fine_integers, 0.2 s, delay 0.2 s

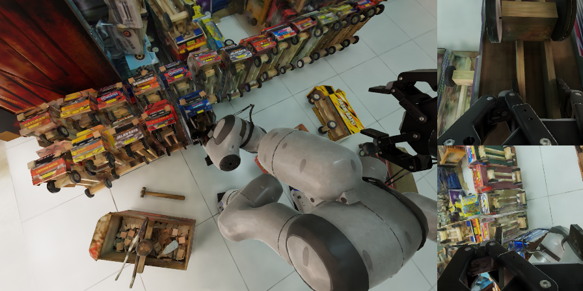R 152 23 671, 66 -5 -75, -75 -9 -65, 75. L 368 321 174, 67 19 -71, -29 96 -1, 43. Camera 47 344 931, 28 -11 -95, -16 -99 7
15186,2283,67122,-18908,17648,-7566,7514,36754,32062,17423,-3485,23433,1225,4329

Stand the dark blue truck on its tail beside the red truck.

15178,2286,67123,-18910,17649,-7563,7522,36681,32149,17407,-3463,23441,1242,7561
